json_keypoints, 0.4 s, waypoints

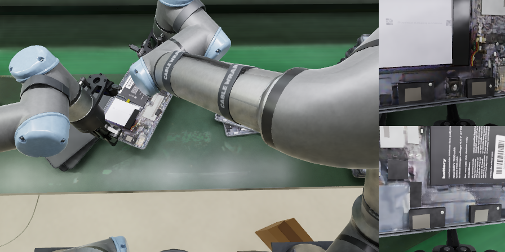R 597 76 66, 11 23 -97, 39 88 25, 0. L 345 194 67, -11 -23 -97, -39 -88 25, 0. Camera 80 -4 747, 41 -2 -91, -2 -100 1
{"right": {"points": [583.6, 48.8, 182.2, 592.9, 67.4, 63.6, 600.8, 85.0, 68.6]}, "left": {"points": [357.8, 221.6, 183.1, 340.7, 185.2, 69.6, 348.5, 202.9, 64.5]}}

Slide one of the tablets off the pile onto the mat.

{"right": {"points": [597.3, 47.0, 181.0, 602.6, 67.0, 62.4, 608.0, 85.6, 67.5]}, "left": {"points": [351.9, 186.2, 183.7, 340.7, 146.8, 70.5, 346.0, 165.6, 65.2]}}
